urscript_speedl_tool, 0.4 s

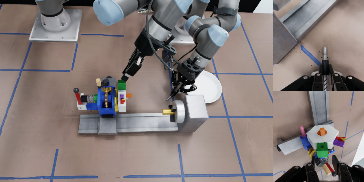R -8 573 388, -49 79 -36, -9 -46 -89, 41. L 218 763 429, -37 87 -34, -67 0 74, 15. Camera 792, 5 87 49, 100 -5 0

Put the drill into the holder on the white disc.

speedl(in_tool([-0.035, 0.021, 0.010, 0.27, 0.13, 0.21]), a=5) # right
rq_move(136) # right
speedl(in_tool([0.029, 0.022, -0.040, -0.05, 0.00, 0.08]), a=5) # left
rq_move(254) # left
